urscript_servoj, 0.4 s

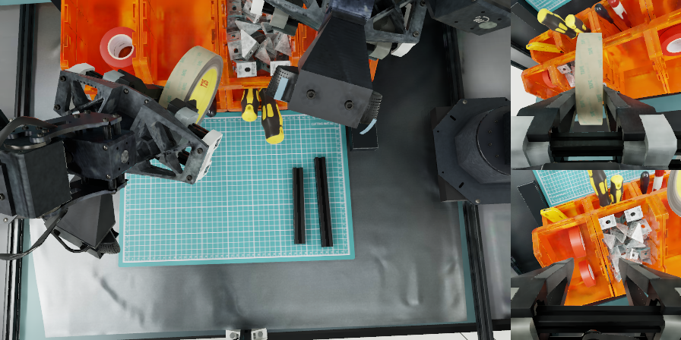R joints -6 4 -31 -7 109 -83, 66 -102 388, 14 10 -98, 27 95 14, 47. L joints -17 5 -22 34 96 111, -2 55 376, 50 -30 -82, 51 86 0, 23. Camera -158 -29 810, 18 0 -98, -4 -100 -1
servoj([-0.1119, 0.0735, -0.5399, -0.1250, 1.9093, -1.4455]) # right
rq_move(41) # right
servoj([-0.2903, 0.0880, -0.3849, 0.5981, 1.6819, 1.9337]) # left
rq_move(152) # left

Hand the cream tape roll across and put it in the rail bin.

servoj([-0.2351, 0.1207, -0.6294, 0.2507, 1.8384, -1.0427]) # right
rq_move(36) # right
servoj([-0.2746, 0.0226, -0.2349, 0.5230, 1.3783, 2.2338]) # left
rq_move(254) # left
